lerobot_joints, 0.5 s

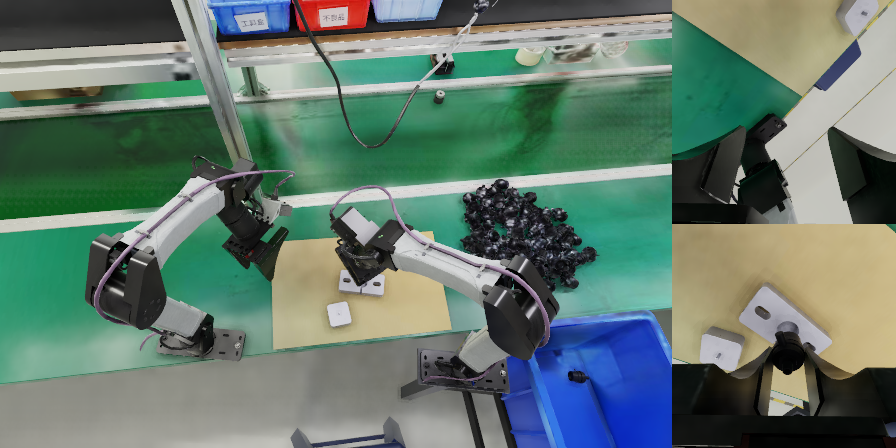R joints 55 93 64 -44 5 14, 187 -57 75, 24 19 -95, 64 -77 1, 31. L joints -18 84 65 -77 28 14, 154 184 135, -23 -42 -88, -44 -76 48, 86. Camera -149 -7 947, 47 3 -88, 10 -100 2
{"right_j1.pos": 54.6, "right_j2.pos": 92.9, "right_j3.pos": 63.8, "right_j4.pos": -44.0, "right_j5.pos": 5.2, "right_j6.pos": 14.4, "right_grip.pos": 36, "left_j1.pos": -17.9, "left_j2.pos": 84.1, "left_j3.pos": 64.7, "left_j4.pos": -76.6, "left_j5.pos": 28.3, "left_j6.pos": 13.8, "left_grip.pos": 99}

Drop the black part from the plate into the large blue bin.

{"right_j1.pos": 54.5, "right_j2.pos": 90.7, "right_j3.pos": 65.8, "right_j4.pos": -46.6, "right_j5.pos": 4.8, "right_j6.pos": 13.9, "right_grip.pos": 0, "left_j1.pos": -17.9, "left_j2.pos": 84.1, "left_j3.pos": 64.7, "left_j4.pos": -76.6, "left_j5.pos": 28.3, "left_j6.pos": 13.8, "left_grip.pos": 100}
